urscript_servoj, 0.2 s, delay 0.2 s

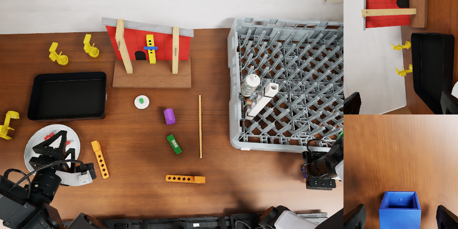R joints -44 81 37 -39 7 52, 150 -422 27, 0 -18 -98, -99 10 -2, 66. L joints 47 29 27 -32 50 117, 226 292 211, 92 -16 -36, -36 6 -93, 75. Camera 70 27 792, 36 -1 -93, -4 -100 0
servoj([-0.7607, 1.4105, 0.6456, -0.6794, 0.1272, 0.9102]) # right
rq_move(79) # right
servoj([0.8199, 0.5088, 0.4730, -0.5522, 0.8704, 2.0401]) # left
rq_move(54) # left

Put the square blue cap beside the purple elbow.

servoj([-0.7511, 1.4581, 0.6418, -0.6546, 0.1261, 0.9072]) # right
rq_move(80) # right
rq_move(52) # left
